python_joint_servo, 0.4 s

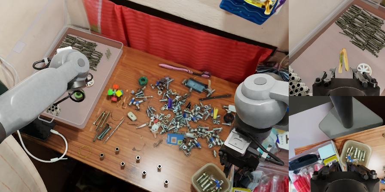R joints 86 39 -124 121 34 0 -75, 275 -240 117, -25 0 -97, 70 70 -18, 20. L joints 144 70 -88 -63 -153 25 -52, 703 164 21, 43 15 -89, 18 -98 -8, 38. Camera 125 22 914, 48 -9 -87, -19 -98 0
right.servo_j([1.503, 0.682, -2.172, 2.116, 0.591, -0.002, -1.303])
right.gripper.move(0.020)
left.servo_j([2.521, 1.222, -1.536, -1.104, -2.664, 0.435, -0.909])
left.gripper.move(0.038)

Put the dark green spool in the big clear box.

left.servo_j([2.472, 1.224, -1.609, -1.144, -2.707, 0.463, -1.017])
left.gripper.move(0.048)
